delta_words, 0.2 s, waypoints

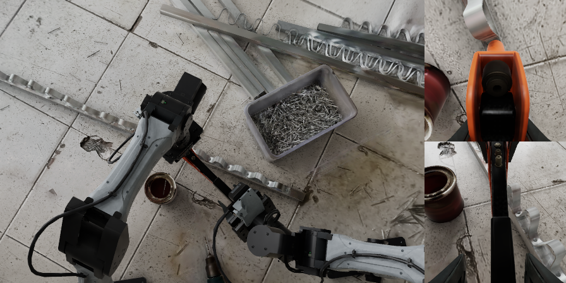R 40 946 79, -62 51 60, 70 0 72, 47. L -72 955 196, 4 100 -5, 69 1 72, 30. Camera 1049, 0 98 21, 100 0 0

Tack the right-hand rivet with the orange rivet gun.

R right 4 down 11 near 1 ccw 1 tipright 1 close 1 L right 0 tipaway 0 close 30
